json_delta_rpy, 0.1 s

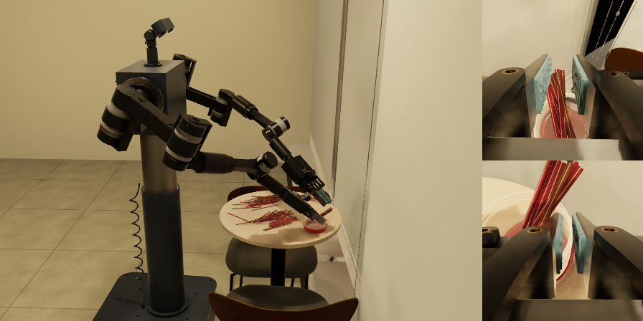R 646 -120 60, 71 29 -64, 38 -93 0, 9. L 662 -99 127, 66 -47 -58, -58 -81 0, 20. Camera 521 -1775 891, -10 93 -34, 99 11 0

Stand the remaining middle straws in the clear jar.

{"right": {"grip": 0.04}, "left": {"grip": 0.26}}
